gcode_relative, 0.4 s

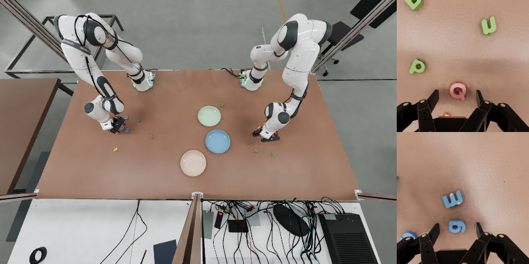R 451 -653 12, 1 0 -100, 91 -41 0, 74. L 516 518 18, -2 1 -100, 12 -99 -1, 75. Camera 854 30 1051, -33 -1 -94, 0 100 -1

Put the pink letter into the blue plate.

T1 G91 G1 X0.0 Y0.0 Z0.0 A0.0 B0.0 C0.0 S73.6
T2 G91 G1 X-0.3 Y-0.5 Z0.1 A0.0 B0.0 C0.1 S74.4
